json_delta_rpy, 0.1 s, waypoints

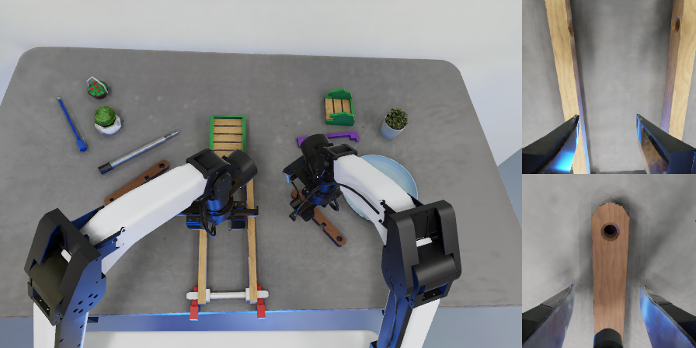R 360 -192 17, 0 0 -100, 64 -77 0, 50. L 288 32 75, -2 -2 -100, 1 -100 2, 45. Camera 3 -1 842, 48 -7 -88, -1 -100 8

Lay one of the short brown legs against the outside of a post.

{"right": {"position": {"x": -0.3, "y": -0.2, "z": -3.5}, "rotation": {"roll": 0.0, "pitch": 0.1, "yaw": -0.4}, "grip": 0.52}, "left": {"position": {"x": 8.9, "y": 5.2, "z": 4.6}, "rotation": {"roll": 1.2, "pitch": -2.4, "yaw": 0.8}, "grip": 0.54}}
